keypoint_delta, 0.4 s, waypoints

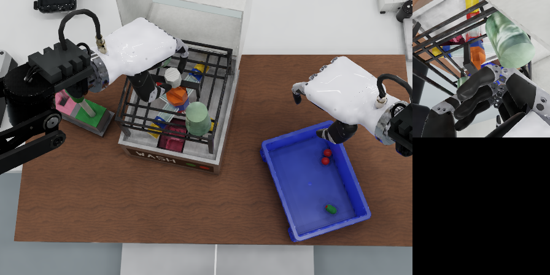R 142 717 227, -47 87 -13, -56 -18 81, 51, tips -57 105 188, -62 177 204, -63 120 151, -83 124 141, -103 129 132. L -71 708 290, 50 84 -23, 57 -12 81, 23, tips 36 115 188, 39 176 198, 43 127 147, 64 131 139, 85 135 132. Camera 976, -3 96 26, 100 3 0

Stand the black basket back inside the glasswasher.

R500500500497499504502500497t500501500i500501500 L501510500486504481512498518t500500500i500499500m500500500
